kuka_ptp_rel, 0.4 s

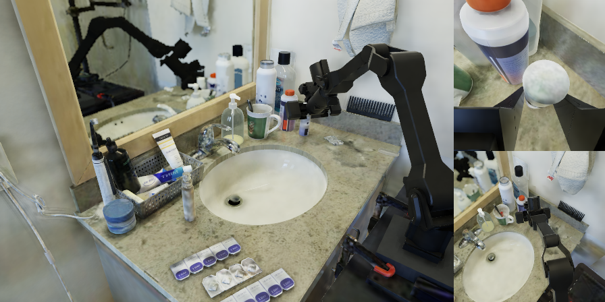R joints -41 133 94 -8 0 0, 447 -387 72, 52 -45 -73, -65 -76 1, 31. Camera 37 577 524, 54 -67 -51, -78 -62 -1

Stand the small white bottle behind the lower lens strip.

PTP_REL {A1 -0.14, A2 -1.97, A3 -1.59, A4 -0.46, A5 -0.08, A6 -0.08}
GRIP(22.1)
